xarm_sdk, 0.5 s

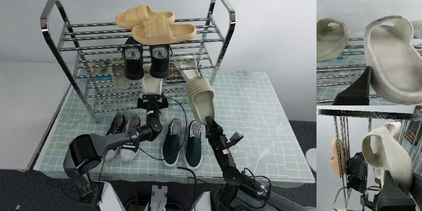R 251 -200 295, 96 28 4, 6 -7 -100, 27. L 403 46 255, 97 7 -23, 7 -100 -1, 85. Camera -113 10 907, 57 1 -82, 5 -100 3
right.set_servo_cartesian([251.5, -199.8, 295.0, -87.9, -4.6, -73.8])
right.set_gripper_position(239)
left.set_servo_cartesian([402.6, 45.6, 254.7, -178.6, -77.0, 2.8])
left.set_gripper_position(760)

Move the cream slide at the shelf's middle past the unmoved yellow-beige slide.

right.set_servo_cartesian([252.3, -202.1, 294.0, -87.8, -4.6, -74.3])
right.set_gripper_position(3)
left.set_servo_cartesian([335.2, 69.7, 270.1, -178.0, -78.1, -3.9])
left.set_gripper_position(396)
